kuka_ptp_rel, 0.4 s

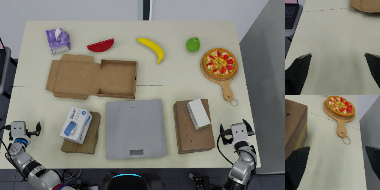R joints 1 -58 -40 3 22 33 44, 282 -405 143, 89 -3 -46, 12 -95 28, 82. L joints -40 63 17 70 -8 8 -48, 339 451 63, 84 6 -53, 0 -99 -11, 82. Camera 65 -31 1081, 36 -2 -93, -4 -100 0

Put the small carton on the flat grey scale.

R: PTP_REL {A1 -8.86, A2 -9.81, A3 -2.87, A4 -2.35, A5 8.69, A6 15.94, A7 1.99}
